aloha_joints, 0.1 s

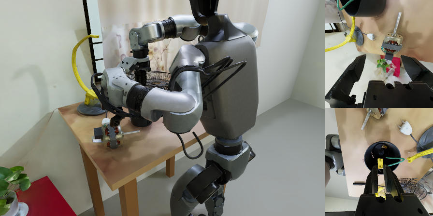R joints -135 15 88 52 47 60 76, 217 140 158, -5 4 -100, 98 22 -4, 10. L joints 48 47 65 -28 8 -34 -63, 138 303 139, 56 -12 -82, -79 22 -57, 81. Camera -402 533 461, 69 -55 -47, -62 -78 0
[0.831, 0.827, 1.128, -0.492, 0.147, -0.590, -1.097, 0.98, -2.361, 0.263, 1.531, 0.910, 0.815, 1.049, 1.323, 0.12]

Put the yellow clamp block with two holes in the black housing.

[0.831, 0.827, 1.128, -0.492, 0.147, -0.590, -1.097, 1.00, -2.272, 0.324, 1.557, 0.960, 0.792, 1.035, 1.233, 0.00]
